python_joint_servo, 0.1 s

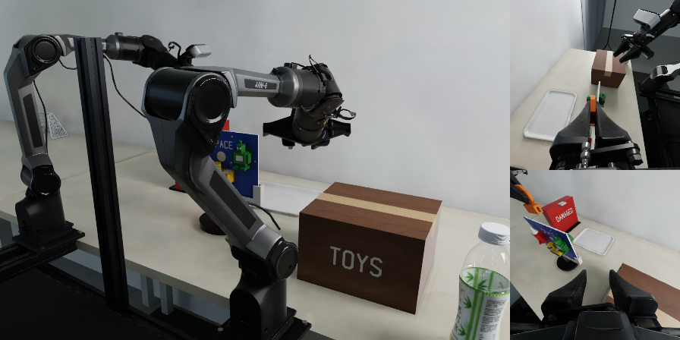R joints -12 56 -41 49 51 -69, 265 -226 268, 67 46 -58, 56 -83 -1, 42. L joints -15 91 -77 -58 62 80, 317 35 322, 19 -83 -52, -97 -23 0, 7. Camera -507 -614 491, 79 52 -31, 55 -84 0
right.servo_j([-0.217, 0.979, -0.709, 0.862, 0.883, -1.204])
right.gripper.move(0.042)
left.servo_j([-0.259, 1.590, -1.352, -1.019, 1.087, 1.398])
left.gripper.move(0.007)

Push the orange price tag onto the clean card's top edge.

right.servo_j([-0.216, 0.979, -0.709, 0.862, 0.883, -1.205])
left.servo_j([-0.253, 1.619, -1.371, -1.023, 1.154, 1.458])
left.gripper.move(0.000)
